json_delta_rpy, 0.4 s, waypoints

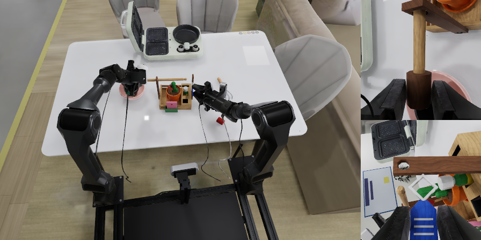R 390 -101 140, 74 63 -23, -25 -6 -97, 24. L 462 157 148, 52 -31 -80, -82 7 -56, 24. Camera -188 3 885, 50 -3 -87, -7 -100 -1

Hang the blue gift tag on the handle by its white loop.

{"right": {"position": {"x": 6.7, "y": 7.7, "z": 41.9}, "rotation": {"roll": 4.4, "pitch": -6.6, "yaw": 0.7}, "grip": 0.21}, "left": {"position": {"x": -0.4, "y": 0.1, "z": -0.7}, "rotation": {"roll": 0.1, "pitch": -0.2, "yaw": 0.7}, "grip": 0.16}}
